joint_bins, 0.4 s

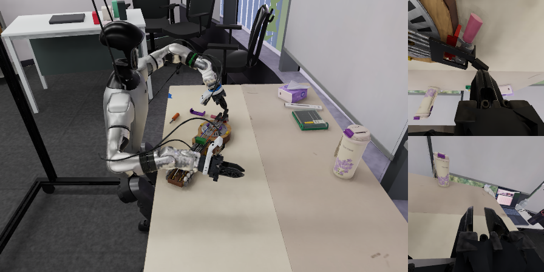R joints -9 -64 -5 -9 50 22 -15, 376 -322 166, 97 -16 -16, -12 -96 25, 21. L joints -97 64 -100 16 44 -38 -30, 371 192 81, 43 1 -90, -5 100 -1, 0. Camera 257 -963 768, 1 81 -59, 100 -2 0

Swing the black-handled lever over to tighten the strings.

128 128 128 128 128 128 128 65 137 123 126 135 136 134 138 0
